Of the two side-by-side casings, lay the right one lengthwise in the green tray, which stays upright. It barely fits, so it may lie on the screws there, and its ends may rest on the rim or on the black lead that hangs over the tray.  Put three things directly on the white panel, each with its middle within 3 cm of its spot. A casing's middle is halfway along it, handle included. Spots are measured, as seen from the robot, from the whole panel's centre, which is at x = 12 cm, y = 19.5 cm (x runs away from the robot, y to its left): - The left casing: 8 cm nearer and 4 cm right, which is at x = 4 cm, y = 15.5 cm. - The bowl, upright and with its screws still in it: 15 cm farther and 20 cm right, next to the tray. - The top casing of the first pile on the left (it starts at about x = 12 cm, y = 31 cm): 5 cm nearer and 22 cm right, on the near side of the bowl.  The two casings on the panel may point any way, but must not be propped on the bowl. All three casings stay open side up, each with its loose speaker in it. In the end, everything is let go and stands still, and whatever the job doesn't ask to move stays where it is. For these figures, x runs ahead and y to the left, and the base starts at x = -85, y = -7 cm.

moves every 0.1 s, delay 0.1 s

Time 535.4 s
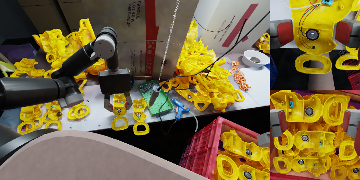C554 R632616269500600500593500463106e645562239 L478658330499598481599504513056e431586325 E522554

L494501500500503500490e495503500
L477504500500509499490e482508501
L458508500500516499490e467514501
L444509499500520499490e458515500
L441507498500521500490e456512498
L447505498500518501490e463508497
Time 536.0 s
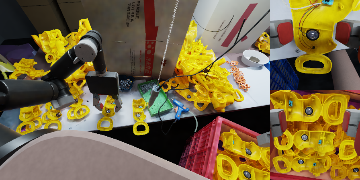C554 R632616269500600500593500463106e645562240 L459661329496598482599501486056e418591325 E522554

L466503498500512501490e476505497
L488501499500504500490e491501499
L498500500
hold
hold
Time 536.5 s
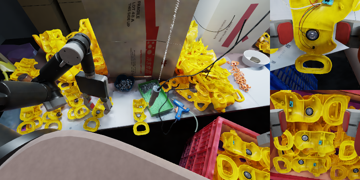C554 R632616269500600500593500463106e645562239 L447662329493598483596502472056e409593324 E522554

hold
L500503500
L500507500
L500509500
L499509500
L499509500
L500509500
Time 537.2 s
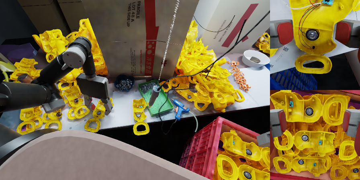C554 R632616269500600500593500463106e645562239 L447666329494598483596501472056e408595323 E522554

L500504500499500500514
L499500500499500500514
L500499500500500500528
L500499500500500500513
L500499500500500500513
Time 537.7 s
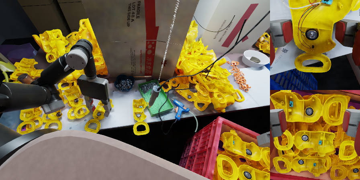C554 R632616269500600500593500463106e645562239 L447668328493598482596502472075e407595323 E522554

L500500500500500500514
L500494501
L500487501
L501479503
L502474503
